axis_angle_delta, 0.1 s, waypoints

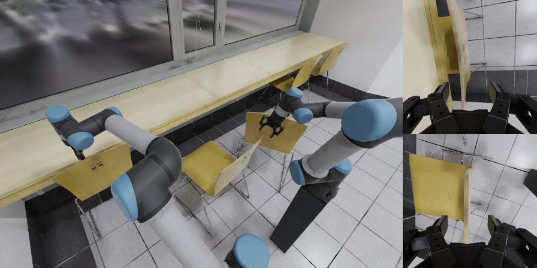R 384 -287 141, 20 23 -95, -94 -24 -25, 60. L 818 621 211, 26 2 -97, -96 10 -25, 60. Camera -70 564 941, 58 -46 -68, -62 -78 0

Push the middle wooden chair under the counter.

right position: 0.0 -0.1 0.0; rotation: 0.47 0.10 0.88 0.2; gripper: 6.0
left position: 0.3 -7.6 0.6; gripper: 6.0
